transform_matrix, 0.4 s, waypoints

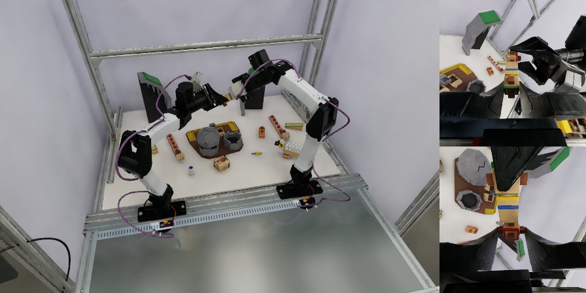R 334 -86 341, 45 62 -64, 56 36 74, 57. L 286 -6 340, 55 -83 -2, -61 -42 67, 31. Camera -687 178 999, 72 -13 -69, -18 -98 0
right matrix: -0.693 0.565 0.449 0.334 0.696 0.361 0.621 -0.086 0.189 0.742 -0.643 0.341; gripper: 0.057
left matrix: 0.570 -0.608 0.553 0.286 0.360 -0.421 -0.833 -0.006 0.739 0.674 -0.021 0.340; gripper: 0.031

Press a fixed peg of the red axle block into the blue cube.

right matrix: -0.697 0.567 0.439 0.331 0.689 0.360 0.629 -0.085 0.199 0.741 -0.642 0.338; gripper: 0.017
left matrix: 0.570 -0.606 0.555 0.285 0.355 -0.428 -0.831 -0.006 0.741 0.671 -0.029 0.340; gripper: 0.000
